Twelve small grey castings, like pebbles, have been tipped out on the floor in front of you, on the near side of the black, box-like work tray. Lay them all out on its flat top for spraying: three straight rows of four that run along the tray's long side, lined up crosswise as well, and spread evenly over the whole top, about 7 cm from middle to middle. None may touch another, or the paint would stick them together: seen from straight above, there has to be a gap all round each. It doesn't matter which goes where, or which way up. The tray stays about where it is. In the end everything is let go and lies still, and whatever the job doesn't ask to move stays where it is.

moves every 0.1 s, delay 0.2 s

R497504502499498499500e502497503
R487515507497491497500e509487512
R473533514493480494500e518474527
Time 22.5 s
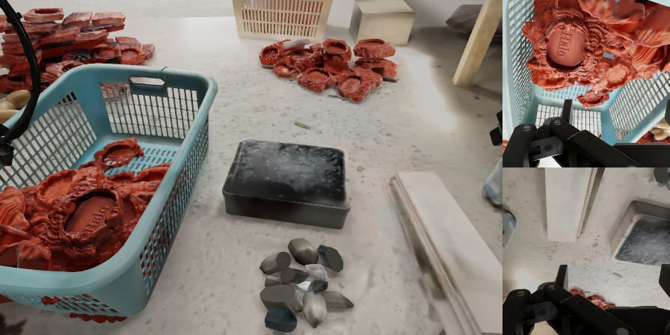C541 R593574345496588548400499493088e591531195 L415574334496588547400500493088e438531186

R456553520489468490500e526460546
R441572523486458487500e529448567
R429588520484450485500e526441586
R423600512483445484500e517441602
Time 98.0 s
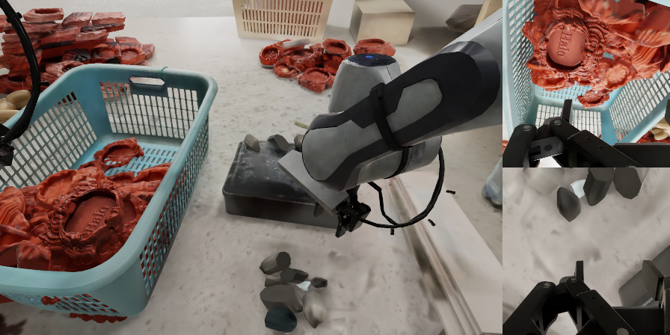C541 R540642362498600497444501583059e578506276 L415574334496588547400500493088e438531186

R496504480503501498500
R497505485503501498494
R497505490503501498494
R498506493503501498495
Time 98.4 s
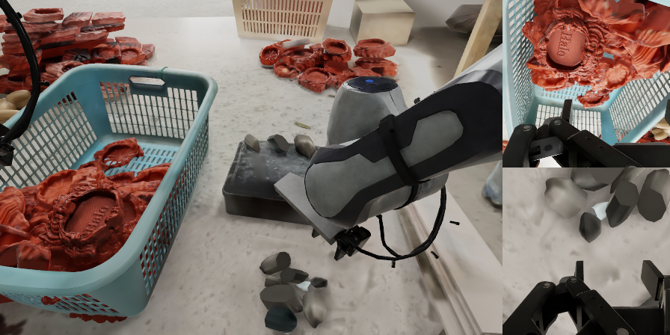C541 R539645352498600497444502583059e580505272 L415574334496588547400500493088e438531186

R497505494503501498500
R497503497503501498500
R497502500503501498500
R497502503503501498500
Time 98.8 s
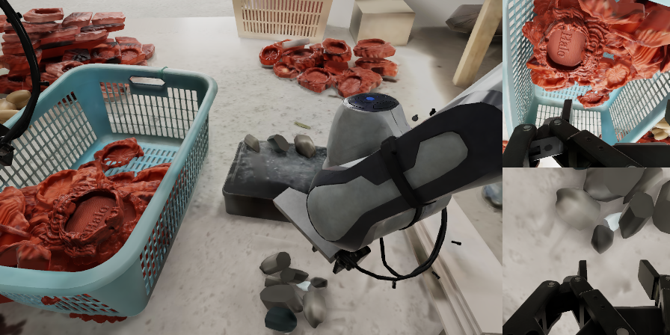C541 R538649347498600497445501583054e580505271 L415574334496588547400500493088e438531186

R498502504503501498500
R498503505503501498500
R497504505503501498500
R497504506503501498500
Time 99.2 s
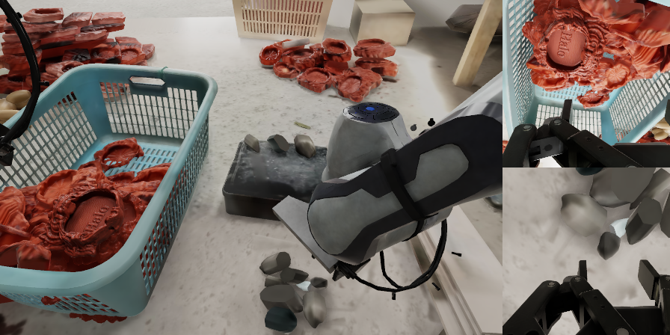C541 R538651344498600498445501583054e580505271 L415574334496588547400500493088e438531186

R497502507502501497500
R497501509502501497500
R497500510502501497500
R498500511502501497500
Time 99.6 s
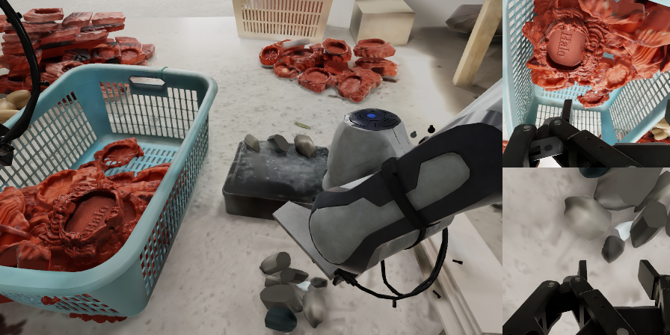C541 R538652343498600498445501583054e579505271 L415574334496588547400500493088e438531186

R498500511502501497500
R498500511
R498500510
R500501508
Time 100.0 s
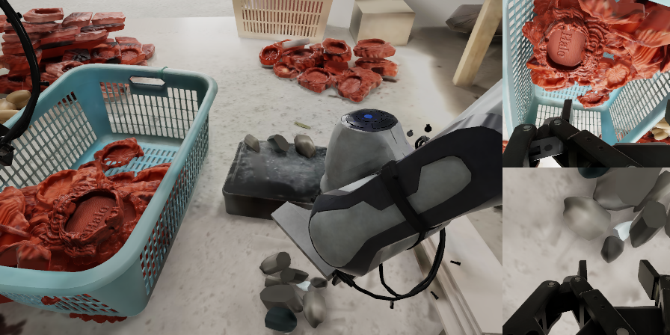C541 R537652343499600499445500584054e579505271 L415574334496588547400500493088e438531186

R501501506
R503501503
R502500501
R502499499
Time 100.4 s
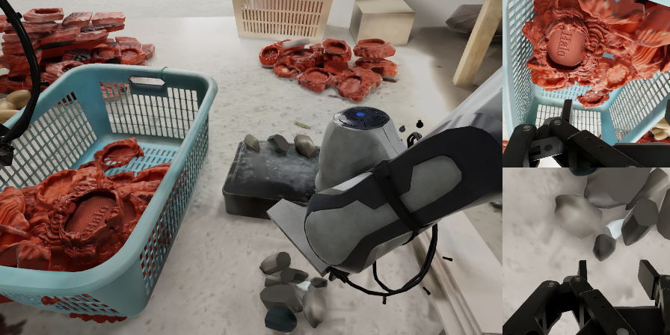C541 R537652346500600500446500584054e578506272 L415574334496588547400500493088e438531186

R501499498
R500498498
R500498498
R500498498
